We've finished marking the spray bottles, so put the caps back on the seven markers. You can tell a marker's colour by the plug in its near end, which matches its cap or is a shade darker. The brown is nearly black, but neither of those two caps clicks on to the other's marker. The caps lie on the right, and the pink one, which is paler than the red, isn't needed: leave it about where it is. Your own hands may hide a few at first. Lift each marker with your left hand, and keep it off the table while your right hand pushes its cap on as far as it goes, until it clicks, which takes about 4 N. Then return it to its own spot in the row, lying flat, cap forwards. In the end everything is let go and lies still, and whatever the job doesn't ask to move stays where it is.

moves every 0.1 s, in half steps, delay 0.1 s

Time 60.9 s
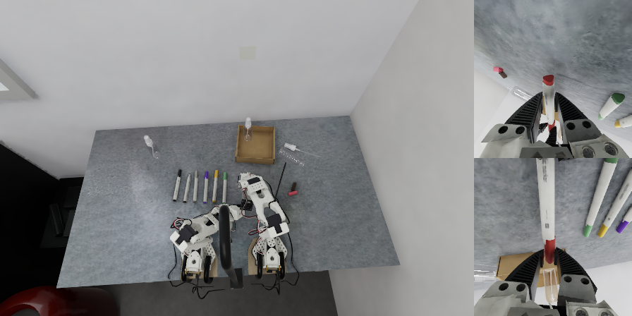C562 R496708337485589542402481506011 L495716316550570552413543526011

R509476514496500495512 L501496504
R504446533514502503500 L495522481490504508490
R505440530514502503500 L481522494492502518490
R504436533514502503500 L466520511495498526490
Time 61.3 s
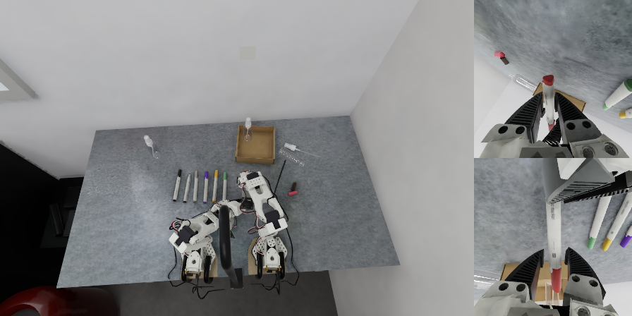C562 R497708334490595529401488506023 L496713319551564557414545526011

R511456530511520507500 L445510536499490532490
R517474528507536512500 L431502554503486535490
R532488528500562517500 L410498555498484541490
R542488533499580520500 L396500552493484543490
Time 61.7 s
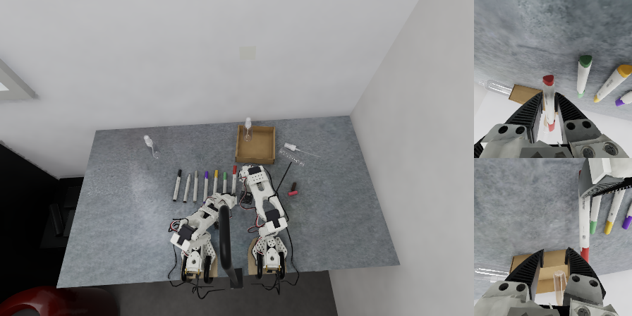C562 R500703337492595529404484523023 L484714327530574560405523519011

R553492531498594522500 L390498542489486538490
R556492530498600522500 L387500530484488536490
R559494527498602522500 L383502514480488531490
R559494527499602520500 L381504502476490528490
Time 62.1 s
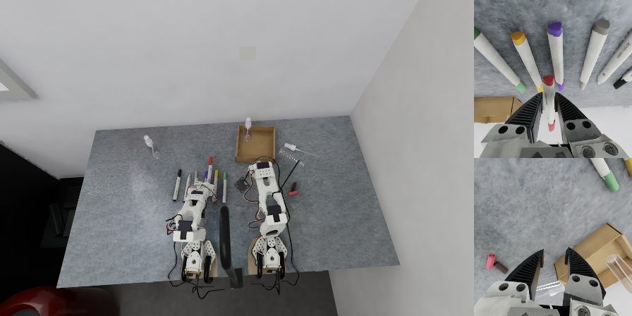C562 R509705340497597523443479579023 L460714335502583556401496509011

R562496522498602518500 L384508486474492523490
R563498519500604517500 L385508477475492518490
R563502515501604515500 L403512470475494514490
R564504512500602513500 L420514468479496508490
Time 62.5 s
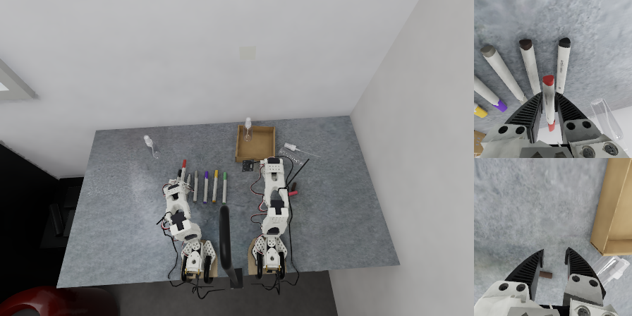C562 R520707341500599515516485598023 L436715333484590541402480505011

R565508508500604513500 L446512471484498504490
R563510504502604510500 L464510479487498500490
R562512500501604508500 L485522489493500498490
R564514499500604506500 L498534494
